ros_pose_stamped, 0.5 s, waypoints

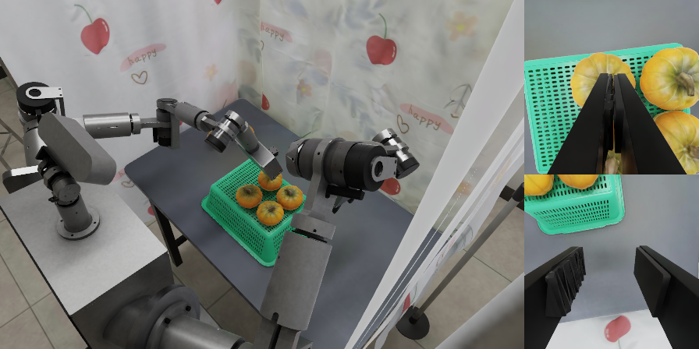R 499 -187 236, 4 21 -98, 99 -15 1, 47. L 466 50 185, 38 -5 -92, -13 -99 0, 1. Camera -75 -477 1065, 45 47 -76, 72 -69 0
right_pose: {position: {x: 0.4992, y: -0.1867, z: 0.2356}, orientation: {x: -0.753, y: -0.649, z: -0.085, w: 0.066}}
right_gripper: {position: 0.0468}
left_pose: {position: {x: 0.4663, y: 0.0503, z: 0.1848}, orientation: {x: 0.979, y: -0.063, z: 0.194, w: 0.012}}
left_gripper: {position: 0.0014}

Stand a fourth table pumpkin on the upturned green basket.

right_pose: {position: {x: 0.4992, y: -0.1866, z: 0.2357}, orientation: {x: -0.753, y: -0.649, z: -0.085, w: 0.066}}
right_gripper: {position: 0.0462}
left_pose: {position: {x: 0.4686, y: 0.0509, z: 0.1798}, orientation: {x: 0.979, y: -0.062, z: 0.195, w: 0.012}}
left_gripper: {position: 0.0397}
